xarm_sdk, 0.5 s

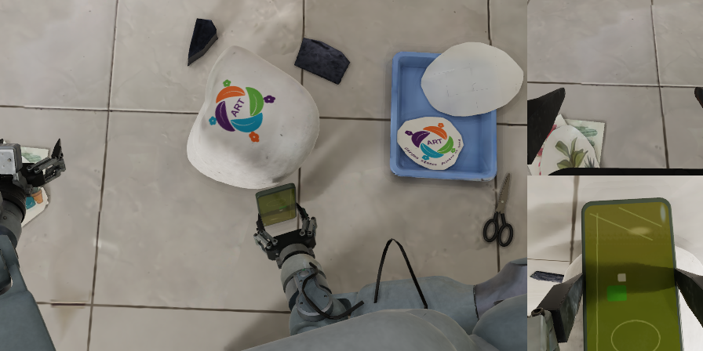R 304 -63 94, 76 0 -65, 0 100 -1, 73. L 534 336 217, 77 -20 -60, -26 -96 -2, 101. Camera 124 18 1362, 20 -6 -98, -28 -96 0
right.set_servo_cartesian([303.7, -63.1, 94.2, -179.5, 49.3, -179.4])
right.set_gripper_position(616)
left.set_servo_cartesian([534.0, 335.9, 216.9, -178.5, -53.2, -16.5])
left.set_gripper_position(850)

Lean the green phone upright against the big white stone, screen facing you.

right.set_servo_cartesian([314.6, -65.2, 75.0, -179.0, 49.8, -179.2])
right.set_gripper_position(506)
